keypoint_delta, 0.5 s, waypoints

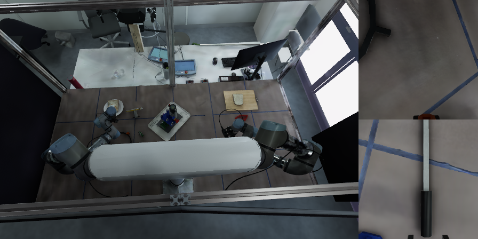R 464 1576 558, 3 100 1, -32 0 95, 39. L -652 1561 713, -35 92 15, -85 -38 35, 20. Camera 1651, 0 91 42, 100 0 0

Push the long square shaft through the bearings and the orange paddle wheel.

R467530488501501498498499507 L500500500517508493482493507
